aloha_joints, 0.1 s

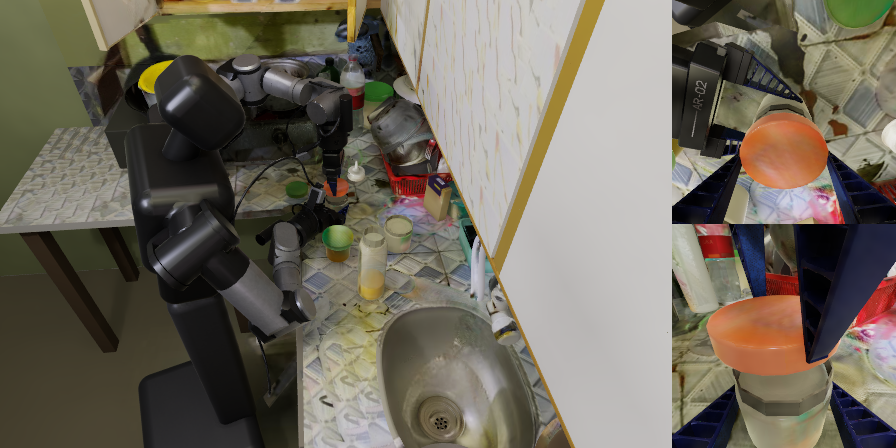R joints -37 -20 69 -100 46 43 -9, 427 132 41, 81 58 -12, 58 -81 0, 75. L joints -94 57 -73 -90 96 85 -117, 425 135 110, 0 0 -100, 50 86 0, 80. Camera 14 -867 986, 27 67 -69, 92 -38 -1
[-1.638, 0.990, -1.266, -1.567, 1.680, 1.487, -2.039, 0.77, -0.638, -0.357, 1.196, -1.748, 0.808, 0.750, -0.155, 0.72]

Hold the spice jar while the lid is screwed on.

[-1.630, 0.983, -1.271, -1.564, 1.671, 1.477, -2.041, 0.38, -0.638, -0.357, 1.196, -1.748, 0.808, 0.750, -0.155, 0.33]
